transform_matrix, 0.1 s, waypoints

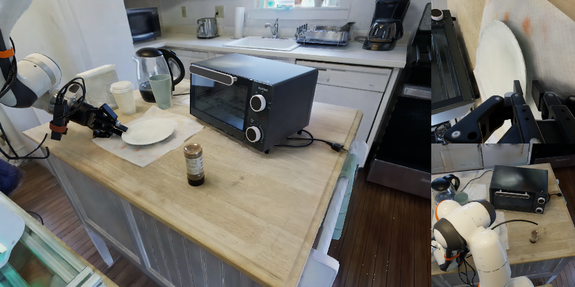R 425 91 21, 40 -77 -49, -23 44 -87, 20. Camera 10 -557 395, 71 46 -53, 53 -85 -4
matrix: -0.887 -0.226 0.404 0.425 -0.463 0.436 -0.772 0.091 -0.002 -0.871 -0.491 0.021; gripper: 0.020

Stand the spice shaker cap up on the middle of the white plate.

matrix: -0.886 -0.223 0.406 0.414 -0.464 0.432 -0.774 0.111 -0.003 -0.874 -0.486 0.065; gripper: 0.024
